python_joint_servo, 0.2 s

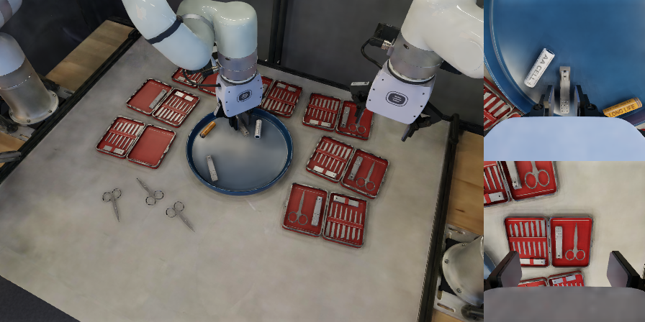R joints -15 -25 -20 25 -13 48 72, 177 -286 128, 1 0 -100, -9 -100 0, 89. L joints 10 28 6 67 -5 37 -121, 154 23 29, 1 0 -100, -79 62 -1, 27. Camera -358 -215 703, 50 23 -83, 40 -91 -1
right.servo_j([-0.264, -0.444, -0.342, 0.430, -0.230, 0.841, 1.262])
right.gripper.move(0.089)
left.servo_j([0.169, 0.483, 0.112, 1.175, -0.086, 0.650, -2.105])
left.gripper.move(0.027)

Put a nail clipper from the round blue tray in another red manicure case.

left.servo_j([0.170, 0.491, 0.110, 1.175, -0.088, 0.644, -2.101])
left.gripper.move(0.023)
